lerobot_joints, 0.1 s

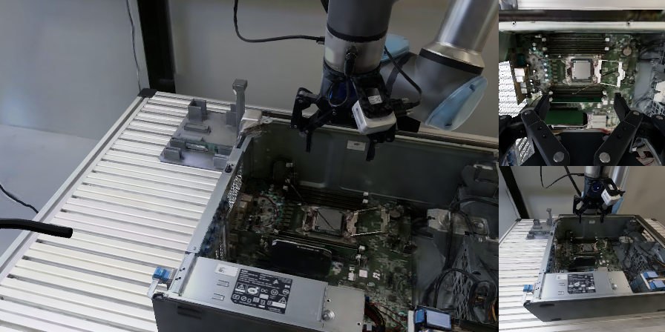R joints 60 -113 127 -101 -92 -30, 44 319 187, 0 -9 -100, -100 1 0, 88. Camera 39 921 639, 18 -75 -63, -97 -24 0
{"j1.pos": 59.6, "j2.pos": -112.8, "j3.pos": 127.4, "j4.pos": -101.0, "j5.pos": -92.2, "j6.pos": -29.9, "grip.pos": 100}

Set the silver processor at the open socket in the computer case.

{"done": true}
